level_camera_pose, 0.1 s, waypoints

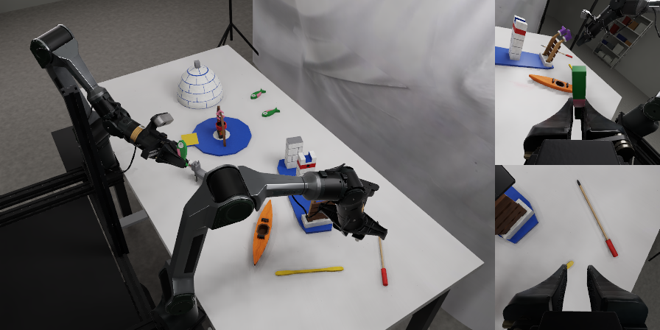R 252 868 677, 24 95 20, 82 -9 -57, 25. L -181 821 881, 84 25 -48, -31 -50 -81, 10. Camera 1009, 0 69 73, 100 0 0
R563717419524595520582491443025 L455705470584525452469450419010

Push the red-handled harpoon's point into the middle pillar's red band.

R581731410513596525597492478024 L455705470584525452469449420000
